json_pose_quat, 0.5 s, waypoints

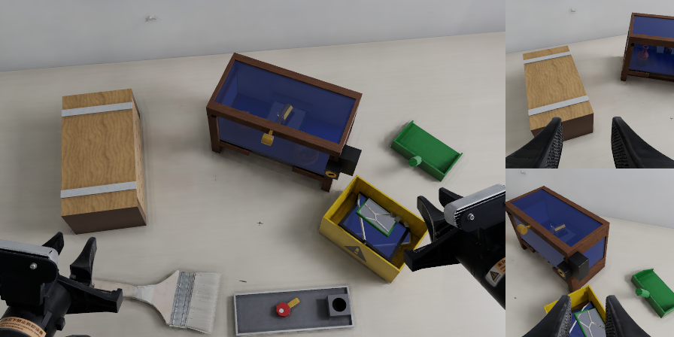R 260 -236 275, 85 22 -47, 25 -97 -1, 25. L 259 223 276, 85 -25 -47, -29 -96 -2, 36. Camera 4 33 950, 44 -6 -89, -13 -99 0
{"right": {"position": [0.260, -0.236, 0.275], "rotation": [0.066, -0.852, -0.105, -0.509], "gripper": 0.025}, "left": {"position": [0.259, 0.223, 0.276], "rotation": [0.066, 0.847, -0.131, 0.511], "gripper": 0.036}}

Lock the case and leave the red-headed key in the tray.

{"right": {"rotation": [0.066, -0.853, -0.104, -0.508], "gripper": 0.026}, "left": {"position": [0.257, 0.227, 0.283], "rotation": [0.064, 0.846, -0.128, 0.514]}}
